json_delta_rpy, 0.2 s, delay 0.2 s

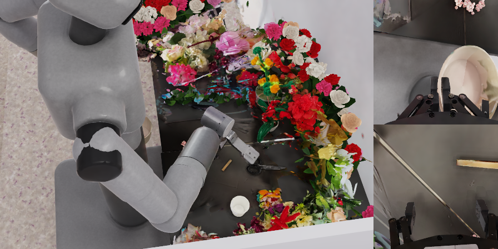R 323 49 51, 17 18 -97, -68 -69 -25, 70. L 51 187 64, 64 -42 -64, 0 -83 55, 4. Camera 106 -642 1410, 7 50 -86, 99 -14 0

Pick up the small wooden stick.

{"right": {"position": {"x": -0.4, "y": -14.6, "z": -0.6}, "rotation": {"roll": -2.8, "pitch": 3.2, "yaw": -1.2}}, "left": {"grip": 0.00}}
